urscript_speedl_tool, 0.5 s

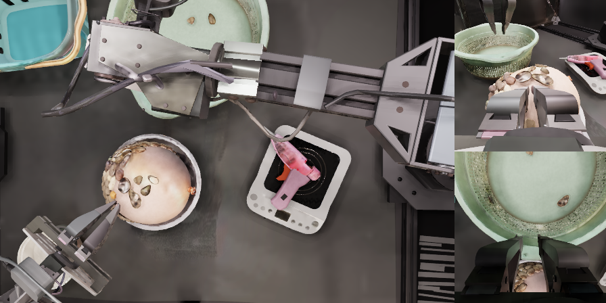R -147 533 99, -5 99 13, 97 8 -24, 17. L -227 536 -107, 63 28 72, 75 0 -66, 2. Camera 689, -8 100 -3, 100 8 0

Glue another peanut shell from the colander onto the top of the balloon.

speedl(in_tool([0.185, 0.006, 0.181, -0.01, 0.13, -0.83]), a=5) # right
rq_move(189) # right
speedl(in_tool([0.001, 0.000, 0.000, 0.00, 0.00, 0.00]), a=5) # left
rq_move(244) # left
